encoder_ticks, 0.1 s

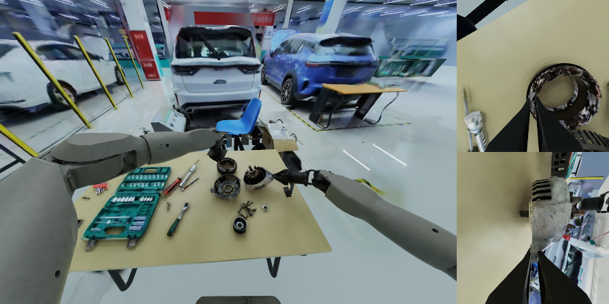R joints -27 -60 43 102 38 27 19, 602 -194 76, 48 73 -49, 18 47 87, 9. L joints 90 30 -110 -72 127 54 -30, 740 113 60, 20 -8 -98, -37 -93 0, 10. Torso joints -407. Base. Camera 157 59 624, 77 0 -64, 0 -100 0
1745,1362,2542,3207,2483,2359,2267,9,3071,2393,797,1233,3494,2658,1708,10,-407,0,0,2048

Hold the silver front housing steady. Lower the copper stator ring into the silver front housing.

1745,1362,2542,3207,2483,2359,2267,0,3089,2389,773,1230,3520,2667,1702,0,-407,0,0,2048
